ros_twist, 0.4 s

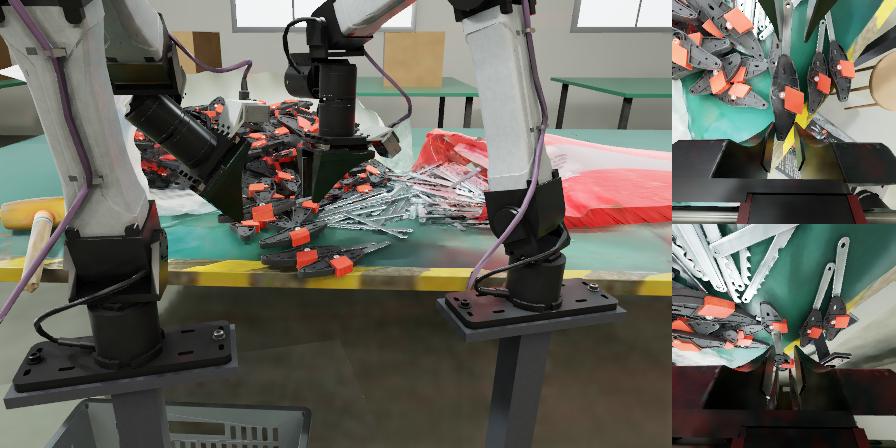R 277 -16 83, -7 5 -100, -96 -27 5, 30. L 243 112 77, 22 -67 -71, -94 -34 3, 29. Camera -462 124 316, 91 -22 -36, -23 -97 0

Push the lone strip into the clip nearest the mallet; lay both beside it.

right_twist: {linear: {x: 0.016, y: -0.016, z: 0.013}, angular: {x: 0.01, y: -0.03, z: 0.34}}
right_gripper: {position: 0.030}
left_twist: {linear: {x: 0.040, y: 0.113, z: 0.003}, angular: {x: 0.02, y: 0.00, z: 0.06}}
left_gripper: {position: 0.000}
